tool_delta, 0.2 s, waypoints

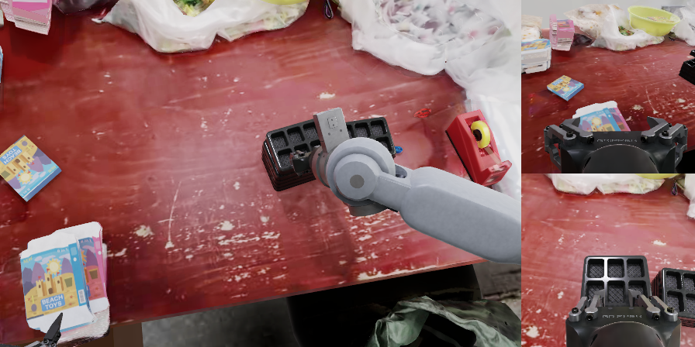R 82 902 475, -18 82 54, 95 0 32, 35. L -357 825 163, 9 55 83, 99 1 -11, 102. Camera 1030, 0 90 43, 100 0 0

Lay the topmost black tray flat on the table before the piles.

R461489465498500503488
